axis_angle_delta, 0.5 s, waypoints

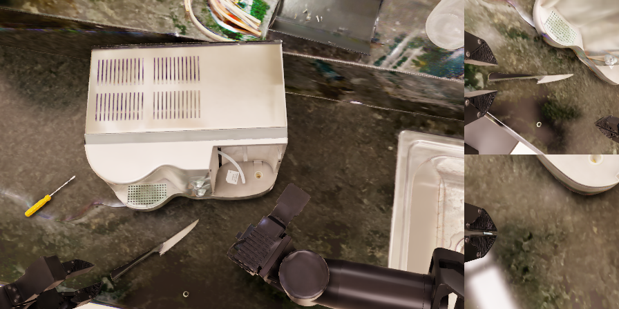R 296 -22 48, 3 0 -100, -45 -90 -1, 3. L 182 293 113, 37 -41 -83, -74 -67 1, 34. Camera 172 7 1138, 29 5 -96, 18 -98 0

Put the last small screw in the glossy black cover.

right position: 2.4 -1.6 6.7; rotation: -0.11 -0.83 0.54 10.0; gripper: 0.0
left position: 0.0 0.0 0.0; gripper: 3.4
